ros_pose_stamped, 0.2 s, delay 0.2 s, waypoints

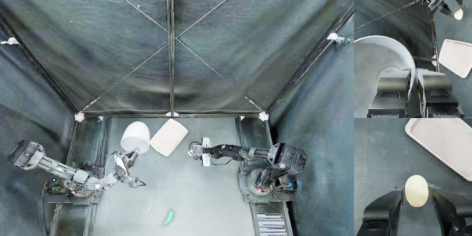R 162 -118 73, 18 67 -72, 98 -4 21, 32. L 99 157 295, 73 -64 -25, -32 1 -95, 5. Camera -227 -5 1251, 46 -2 -89, -1 -100 2
right_pose: {position: {x: 0.1616, y: -0.1185, z: 0.0728}, orientation: {x: -0.641, y: -0.670, z: -0.328, w: 0.180}}
right_gripper: {position: 0.0318}
left_pose: {position: {x: 0.0993, y: 0.1572, z: 0.2946}, orientation: {x: -0.400, y: 0.683, z: -0.580, w: 0.194}}
left_gripper: {position: 0.0047}

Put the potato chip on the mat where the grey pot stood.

right_pose: {position: {x: 0.1547, y: -0.0581, z: 0.0802}, orientation: {x: -0.656, y: -0.661, z: -0.313, w: 0.187}}
right_gripper: {position: 0.0267}
left_pose: {position: {x: 0.1101, y: 0.1576, z: 0.2949}, orientation: {x: -0.347, y: 0.659, z: -0.613, w: 0.263}}
left_gripper: {position: 0.0000}
